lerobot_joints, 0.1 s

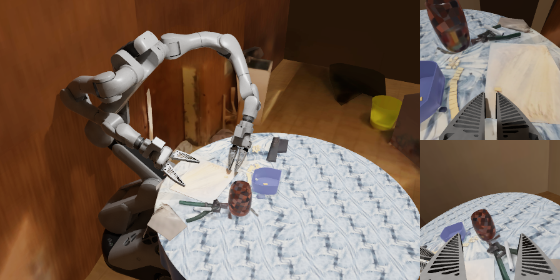R joints -126 17 9 -164 16 -23 12, 335 -264 189, 92 -1 -38, -13 -95 -29, 119. L joints -46 43 137 -93 -58 -5 -34, 445 8 42, -8 -66 -75, -99 12 1, 22. Camera 855 -1468 1255, -28 78 -56, 94 34 0
{"right_j1.pos": -126.4, "right_j2.pos": 16.7, "right_j3.pos": 8.5, "right_j4.pos": -164.4, "right_j5.pos": 16.5, "right_j6.pos": -23.4, "right_j7.pos": 12.0, "right_grip.pos": 99, "left_j1.pos": -46.2, "left_j2.pos": 42.7, "left_j3.pos": 136.9, "left_j4.pos": -92.9, "left_j5.pos": -58.5, "left_j6.pos": -5.2, "left_j7.pos": -34.5, "left_grip.pos": 19}

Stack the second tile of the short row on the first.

{"right_j1.pos": -126.4, "right_j2.pos": 16.7, "right_j3.pos": 8.5, "right_j4.pos": -164.4, "right_j5.pos": 16.5, "right_j6.pos": -23.4, "right_j7.pos": 12.0, "right_grip.pos": 99, "left_j1.pos": -41.9, "left_j2.pos": 41.8, "left_j3.pos": 134.1, "left_j4.pos": -80.1, "left_j5.pos": -58.4, "left_j6.pos": -11.0, "left_j7.pos": -42.8, "left_grip.pos": 19}
